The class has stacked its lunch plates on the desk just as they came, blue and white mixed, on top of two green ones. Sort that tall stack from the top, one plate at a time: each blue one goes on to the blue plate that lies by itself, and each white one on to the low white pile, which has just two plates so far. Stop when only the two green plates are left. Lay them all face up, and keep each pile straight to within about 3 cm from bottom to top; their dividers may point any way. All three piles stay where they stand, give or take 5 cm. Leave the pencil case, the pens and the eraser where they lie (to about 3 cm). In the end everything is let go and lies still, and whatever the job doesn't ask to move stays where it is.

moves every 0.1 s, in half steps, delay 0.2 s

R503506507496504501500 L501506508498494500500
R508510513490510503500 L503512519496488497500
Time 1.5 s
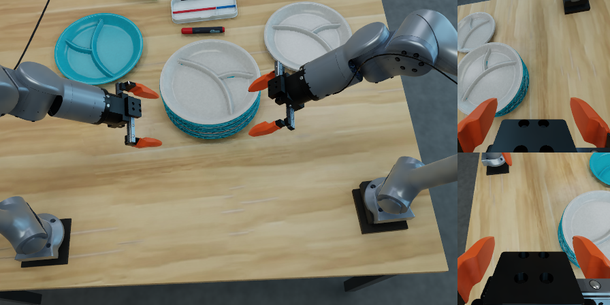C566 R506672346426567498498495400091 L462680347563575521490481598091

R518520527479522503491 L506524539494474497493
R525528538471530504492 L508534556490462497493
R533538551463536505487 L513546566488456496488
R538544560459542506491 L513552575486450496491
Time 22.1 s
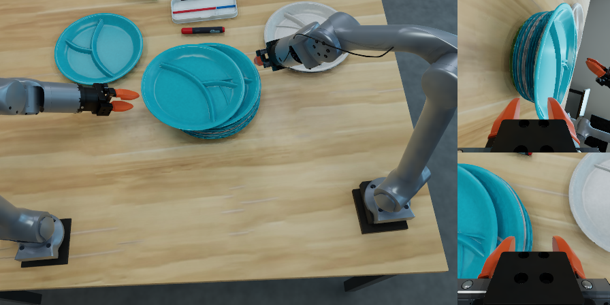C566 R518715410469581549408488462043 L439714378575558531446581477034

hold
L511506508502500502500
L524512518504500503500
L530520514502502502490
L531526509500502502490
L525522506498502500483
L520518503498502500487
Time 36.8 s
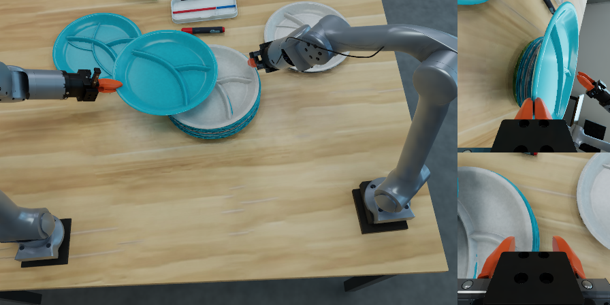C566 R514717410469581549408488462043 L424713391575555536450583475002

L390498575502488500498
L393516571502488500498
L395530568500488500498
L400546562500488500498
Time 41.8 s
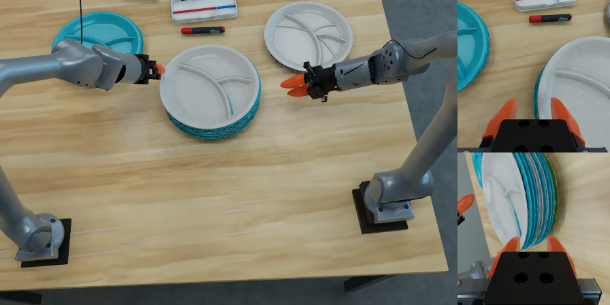C566 R530718388420558515443419511031 L451719403522581555403514518041

L503516496
L502514498
L504518499
L508514499
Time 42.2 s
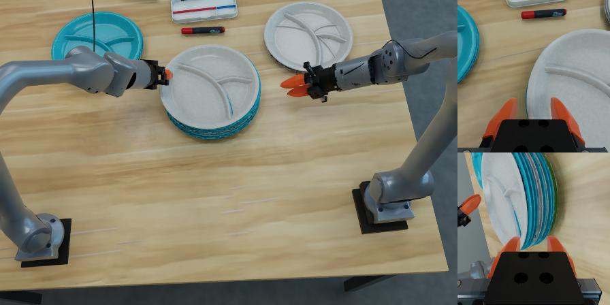C566 R530718388420558515443419511031 L453723402521580555403513519041

L510508497
L517502496
L521500497
L529502494
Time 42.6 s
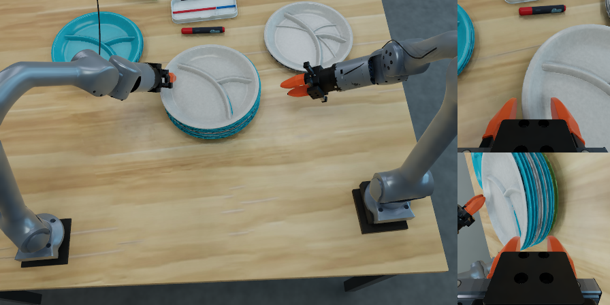C566 R530718388420558515443419511031 L455724402521581555403513518041

L533504493
L535508493
L533510493
L531512492
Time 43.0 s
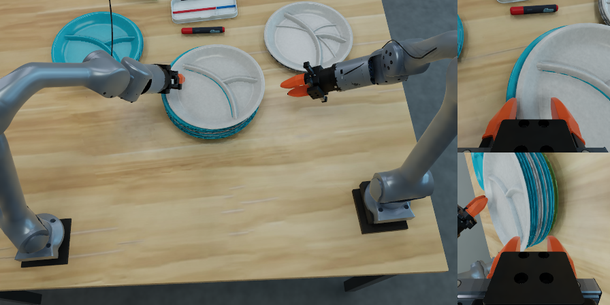C566 R530718388420558515443419511031 L462725401521580556403513518042

L527512492
L523504493
L521502495
L508488499
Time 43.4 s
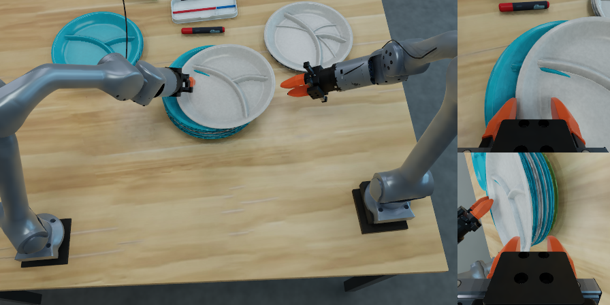C566 R530718388420558515443419511031 L467726399521581555403513518042

L496474501
L475464506
L460464510
L433474515
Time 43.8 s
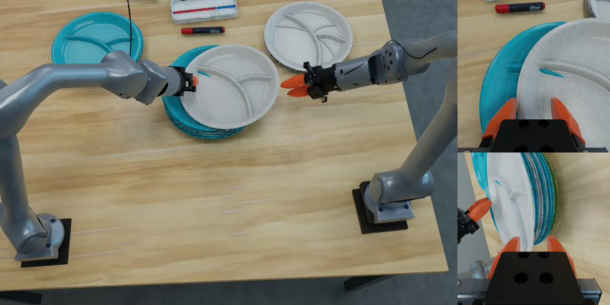C566 R530718388420558515443419511031 L467722399521581555403513519042

L417484516
L419490519
L431492516
L460496508
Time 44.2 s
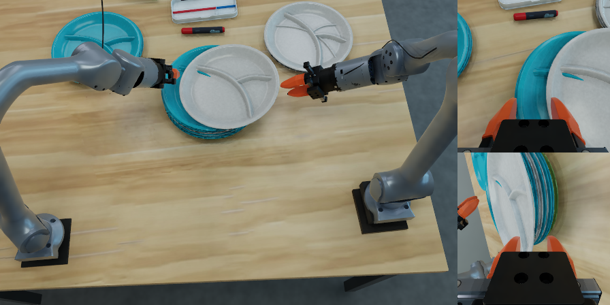C566 R530718388420558515443419511031 L454719402522581555403513519042

L485498504
hold
hold
hold
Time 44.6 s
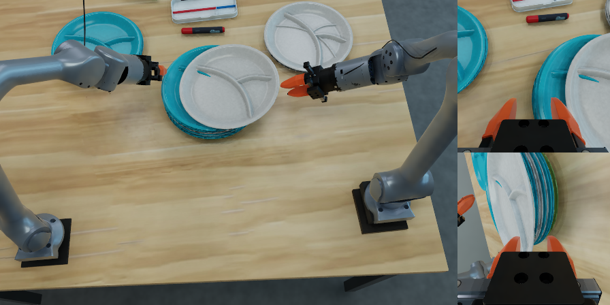C566 R530718388420558515443419511031 L449718403521581555403513518042

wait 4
R493506507502500500500
R484512512504500499500
R477520507502498498493
R469522504500498500493
R474520500498498500484
R480516499498498500488
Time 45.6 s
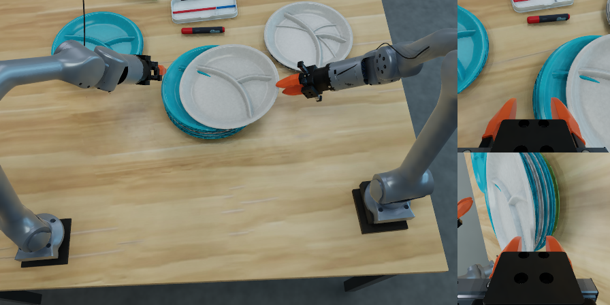C566 R525721390420558516443419510024 L449718403521581555402513518042

R490508501500500500482
R494504497500500500487
hold
hold
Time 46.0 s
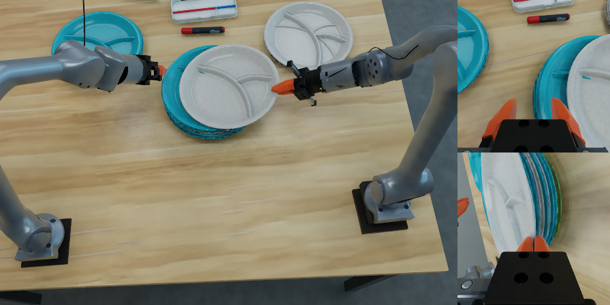C566 R522723390420558516443419510002 L449718403521581555402513518042

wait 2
R502496500
R504490499
R510480501499502504498
R516470504501502506498
